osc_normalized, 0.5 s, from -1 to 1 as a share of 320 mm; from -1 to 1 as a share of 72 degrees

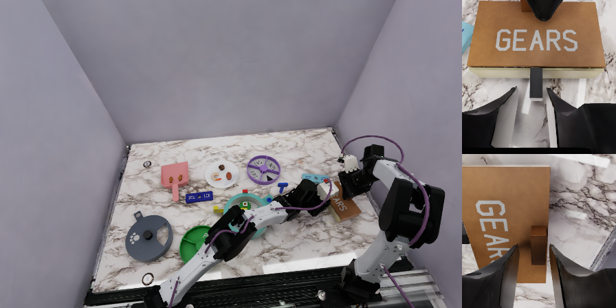R 332 -438 62, 32 9 -94, 24 -97 -1, 36. L 310 -327 38, 22 -90 -38, -97 -24 0, 32. Camera -100 73 882, 65 -4 -76, -9 -100 -2

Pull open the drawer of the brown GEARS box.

[0.002, 0.001, 0.003, 0.000, -0.001, 0.000, 0.30, -0.001, -0.001, 0.001, 0.000, 0.000, 0.000, 0.38]
